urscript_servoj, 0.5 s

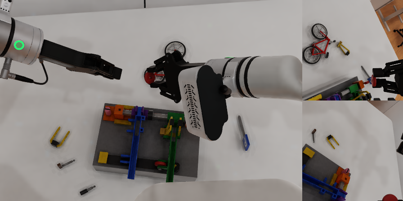R joints 44 78 -136 -108 47 39 329, 393 -6 203, 44 59 -68, 78 12 61, 23. L joints -55 -70 -51 -62 -133 69 -163, 383 73 250, -1 -75 -66, -44 -59 67, 14. Camera 87 33 753, 42 -4 -91, -10 -100 0
servoj([0.7710, 1.3568, -2.3668, -1.8817, 0.8211, 0.6751, 5.7473]) # right
rq_move(162) # right
servoj([-0.9623, -1.2169, -0.8836, -1.0809, -2.3161, 1.2029, -2.8407]) # left
rq_move(199) # left

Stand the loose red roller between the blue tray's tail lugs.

servoj([0.7678, 1.3568, -2.3619, -1.8828, 0.8151, 0.6716, 5.7467]) # right
rq_move(255) # right
